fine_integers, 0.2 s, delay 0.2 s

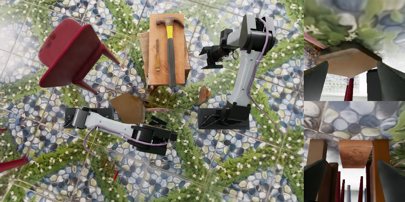R 344 -285 118, -4 24 -97, -99 -14 1, 87. L -47 52 68, 12 18 -98, -88 47 -2, 81. Camera 4 -10 1161, 9 4 -100, 0 -100 -4
34359,-28500,11778,-22403,19490,2900,8653,-4657,5222,6842,-15188,25175,1422,8092

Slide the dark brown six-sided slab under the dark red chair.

34349,-28496,11785,-22404,19492,2910,8700,-8952,10419,6149,-6253,27538,909,8178
